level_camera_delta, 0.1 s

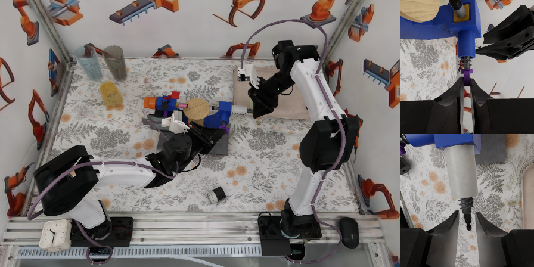R 197 751 509, -57 82 -4, 21 19 96, 21. L 79 751 431, 58 14 80, 26 -97 -2, 8. Camera 954, 2 87 49, 100 -2 0

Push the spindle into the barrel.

R500500500500500500499 L500500500500500500492
